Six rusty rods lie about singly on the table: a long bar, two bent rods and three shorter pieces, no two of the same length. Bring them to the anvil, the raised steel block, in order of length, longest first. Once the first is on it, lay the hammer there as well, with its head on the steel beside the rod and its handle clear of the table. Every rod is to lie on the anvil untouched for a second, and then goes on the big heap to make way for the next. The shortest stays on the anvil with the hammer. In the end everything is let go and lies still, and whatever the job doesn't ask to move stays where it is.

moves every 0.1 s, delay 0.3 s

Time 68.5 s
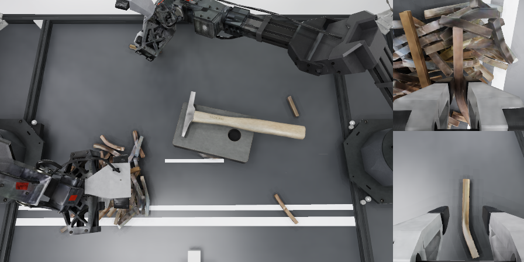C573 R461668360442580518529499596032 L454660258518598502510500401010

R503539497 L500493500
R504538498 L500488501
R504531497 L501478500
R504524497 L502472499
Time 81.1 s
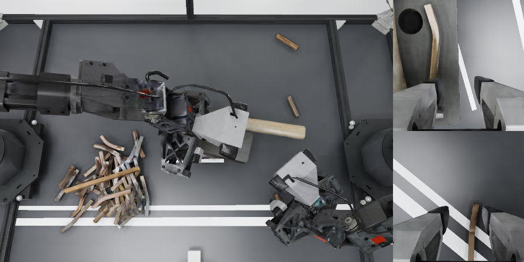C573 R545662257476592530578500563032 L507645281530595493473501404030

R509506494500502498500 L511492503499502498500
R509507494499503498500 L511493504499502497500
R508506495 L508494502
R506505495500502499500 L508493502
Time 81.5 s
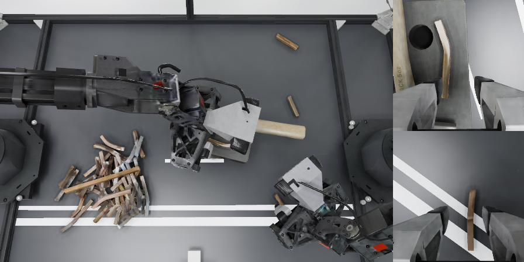C573 R548665254479593530580499560032 L511645282531595491470501404030

R507506495 L508493502499501498500
R506505496500501499500 L507493502
R506504496500501499500 L506493502
R506504497499502499500 L506492502500501498500
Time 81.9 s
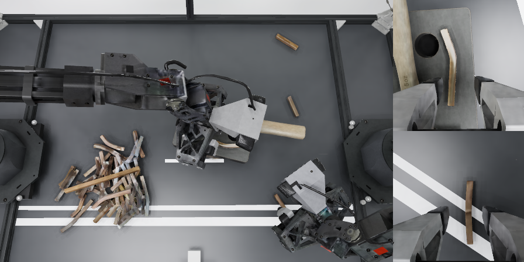C573 R550666253481594529582499557032 L513646283531594490469501405030

R505504498 L505492501
R503503498 L503492500
R502502499 L502493500
R502501499 L502493500
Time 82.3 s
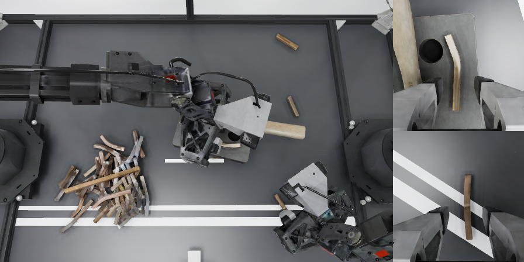C573 R551667252482594529583499556032 L515645284532594490468501405030

R502501499 L501493500
R502501499 L502492500
R502501500 L501493501
L501493501
L500495500
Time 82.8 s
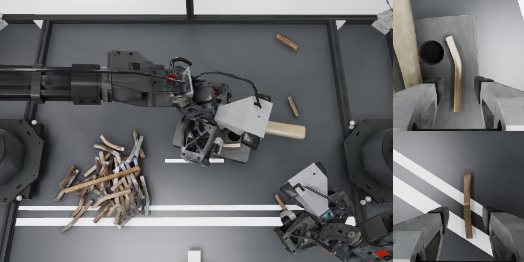C573 R552667252482594528583499556032 L515645284532594490468501405030

L500495499
L500496500
L500496500
L500498500
hold
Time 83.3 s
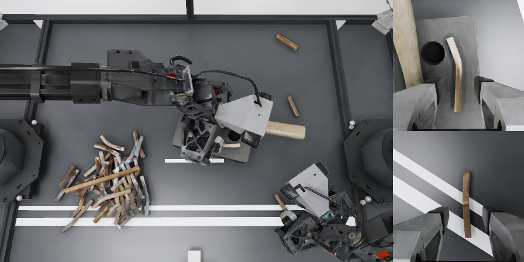C573 R552668251482594529583499556032 L515644284532594490468501405030

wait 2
R500508499 L500508499
R500517499500501500500 L501516501500499500500
R500523499 L499525500
R500524499 L497532500
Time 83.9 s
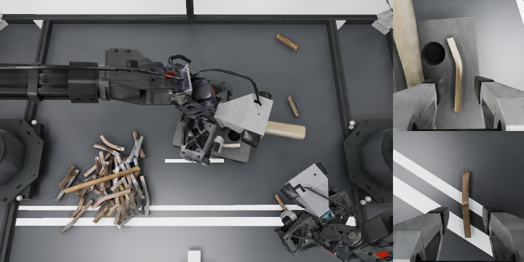C573 R552668252482594529583499555032 L515644284533594490468501405030

R500521500 L496534500499499503500
R500518500 L496532500499499503500
R499510500 L496524500499499503500
R499504500 L496519499500500503500
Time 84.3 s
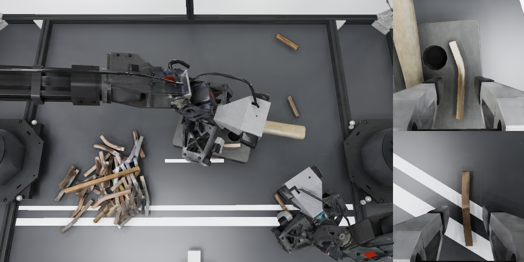C573 R552676251483594529584499554032 L516648285536593490469502405030

L496517500500500504500
L496515500500500504500
L496515500500500504500
L497513499500500503500
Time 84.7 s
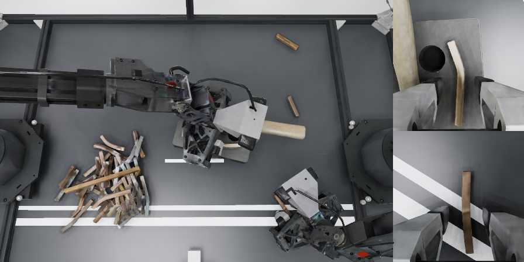C573 R552679251482594529584499555032 L516651285536593490469502405030

R501501501501501500468 L498509500500500502469
R500501501501501500468 L498506500500500501469
R500500500500500500482 L498504500500500501483
R500499499500500500493 L498504500500500501493
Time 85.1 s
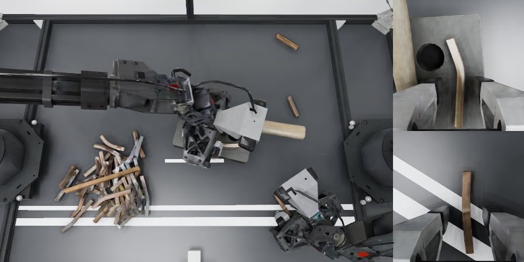C573 R552679251482594529584499555025 L516653285534593490469501405024

R500500500500500500493 L498504500500500501493
R500500499500500500493 L498504500500500501494
L498503500
L498504500
L498504500
L498503500
R500491500 L498495500
R499482500 L498487500
R496469500 L493475498
R493462501 L489465496500498499500
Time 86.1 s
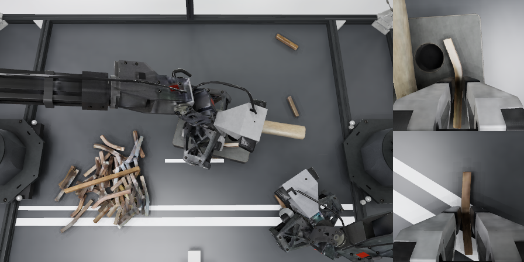C573 R553679252483594530584498554008 L516653284534594490469501405006

R486459505 L484466494500496498500
R481459511 L478476491500495497500
R480464513 L477487489500496498500
R479465514 L477492487500497498500
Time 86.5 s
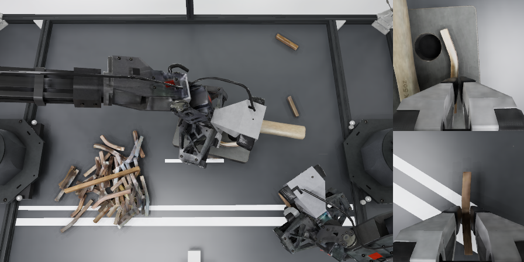C573 R552668252483594530583497555008 L512647285532594491472500404000

R477464515 L476494488500496498500
R476464515 L477496489500496499500
R476464516 L473497487501495498500
R476463516 L468501485501494499500
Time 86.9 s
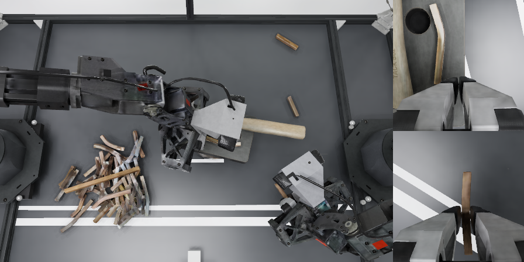C573 R546657257484594530583496555008 L503646282533594492478500403000

R482473511 L465502483500494498500
R489484505 L465502484500494498500
R493491500 L464504485501494499500
R494492499 L464505486501494499500
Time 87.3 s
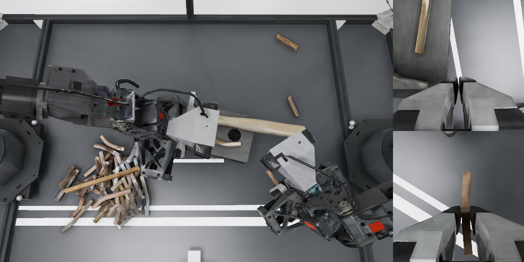C573 R540648263485594530584496554008 L492647278533594495486500401000

R494493499 L463508485501495500500
R494493499 L465507485500495499500
R496495500 L464509486500494499500
R497496501 L464510486501494500500
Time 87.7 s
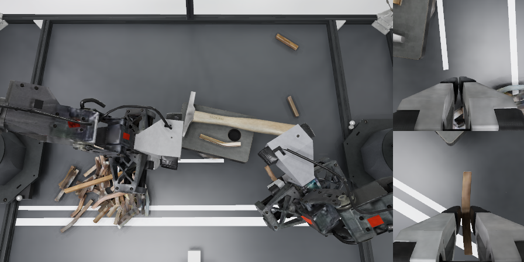C573 R540647263484594530584497554008 L480649273534594498495500400000

R499499501 L464510486501494500500
L467510487501495500500
L477508491
L480507493501499500500
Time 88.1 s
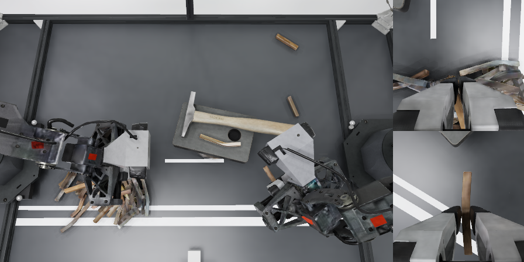C573 R539646263483594529584498554008 L467652268535594501505499400000

L482506494501498500500
L483506493501498500500
L485506493501499501500
L487506495
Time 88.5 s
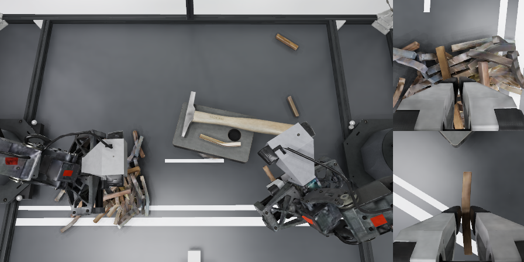C573 R539645263483594530584498554008 L460654266536593503510499401000

L489506497501499501500
L492505498
L492505497
L492505497
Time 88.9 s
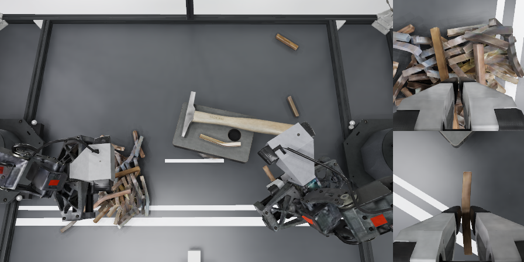C573 R539645263483594530584498554008 L455655264536593503513499401000

L494504498
L495504498501500501500
L495504498
L495504498
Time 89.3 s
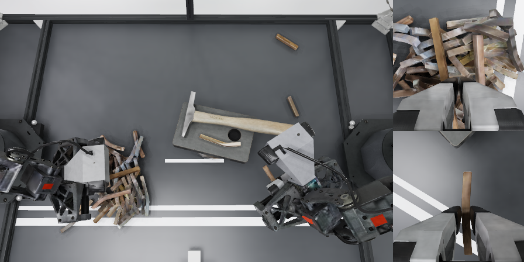C573 R539645263483594530584498554008 L453656263536593504513499401000

L497503499
L497504499
L498504500
L498503499
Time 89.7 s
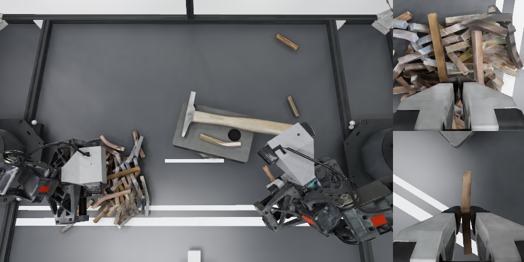C573 R539645263483594530584498554008 L453656263536593504514498401000

L498503499
L498503500
L498503500
L499503500
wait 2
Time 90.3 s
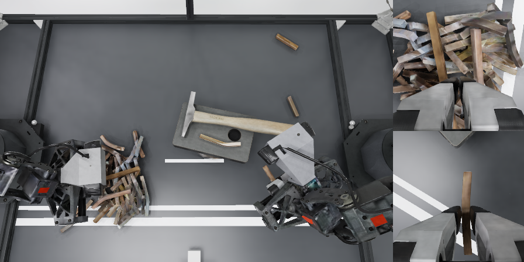C573 R539645263483594530584498554008 L452656263535593504514499401000

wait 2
R506500493 L500490500
R512500488 L500481501
R517500484 L510470502499501499530
R518502484 L520465504499502499530
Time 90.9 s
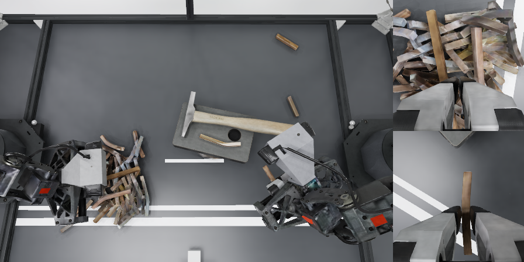C573 R539645263483594530584499554008 L452657263534594505514500401000

R515502488 L531471509499504498521
R513502491 L538480513499505498500
R510502494 L542488515499505499500
R509502496 L543491516499506498500
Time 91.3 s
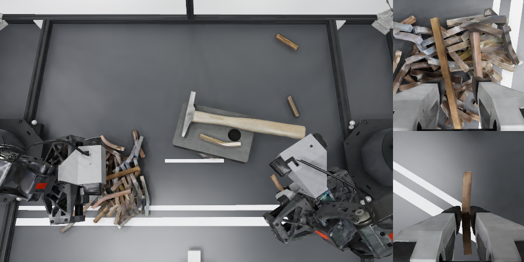C573 R543645257482594529584500554008 L456648264534594504509501400029

R507503498 L544492515499506498500
R505502499 L545492515499506497500
R504502500 L545491515498506497500
R504502500 L545491516498506498500
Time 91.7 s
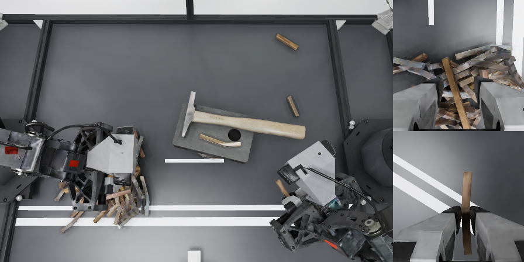C573 R545645255482594529584500554008 L469646269533594501500501400029

R504503500 L545491517499506498500
R504502500 L545491517499506498500
R503502500 L544490516499507497500
L544490517499506497500
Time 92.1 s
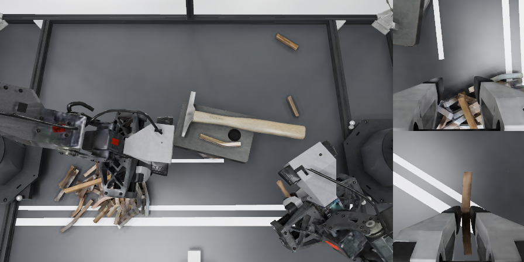C573 R545645255482594529584499554008 L483646274532595498490501400029

L544489517499506497500
L542489517499506497500
L530489513499504497500
L526488511499503496500
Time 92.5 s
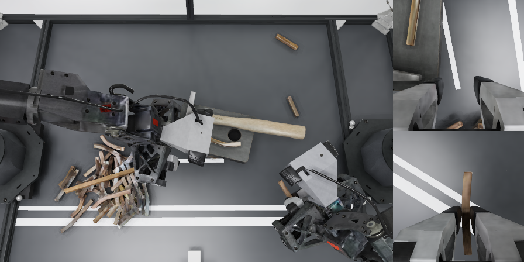C573 R546645255482594530584499554008 L496646278531595495481501402029

L525488510499503496500
L525488511499503497500
L518487509499501497500
L515487509500501497500
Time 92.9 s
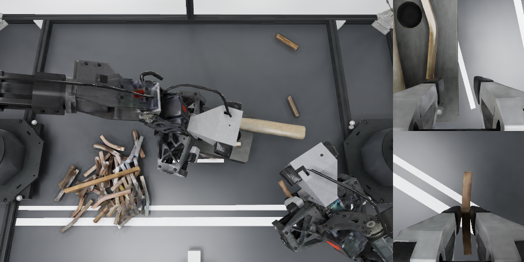C573 R546645255482594530584499554008 L505647281531595492474500403029

L515487507500501496500
L514487507499501496500
L512486508499501496500
L512486508500500496500
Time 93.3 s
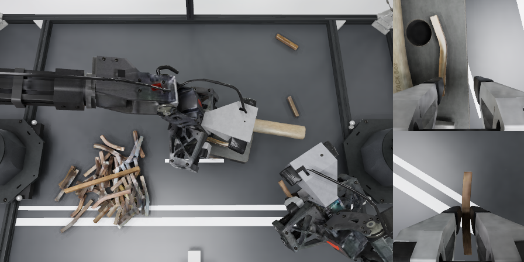C573 R546645255482594530584499554008 L510647282530595491472500404029

L513486508500501496500
L511486507500500496500
L510486507499500496500
L509486507499500496500
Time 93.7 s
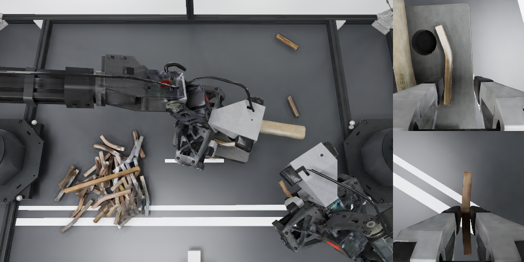C573 R546645255482594530584499554008 L512647283530595491470500405029

L508486506499500496500
L507485505500500496500
L506485505500499496500
L505486505500499496500
